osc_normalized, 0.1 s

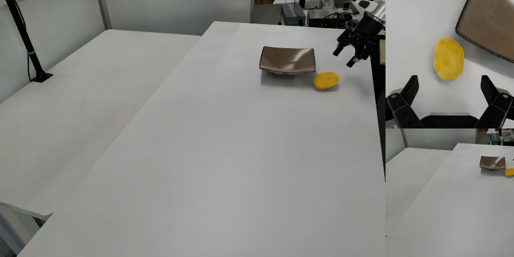R 411 -159 98, 41 35 -84, 66 -76 0, 90. Camera 309 986 655, 44 -64 -63, -86 -51 -7

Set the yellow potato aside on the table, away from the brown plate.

[0.004, 0.011, -0.012, 0.000, 0.000, 0.000, -1.00]
